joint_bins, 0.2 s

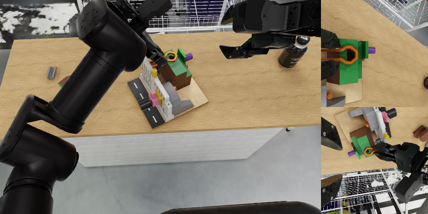R joints -84 -55 65 -128 -22 64 48, 536 -116 396, 57 39 -72, 80 -7 59, 50. L joints -62 13 -47 -78 -11 71 -72, 608 21 225, 23 -48 -85, -91 -42 -1, 20. Camera 136 55 827, 45 -2 -89, -5 -100 0

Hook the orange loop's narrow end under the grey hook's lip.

128 128 128 128 128 128 128 136 129 127 128 129 128 127 130 0
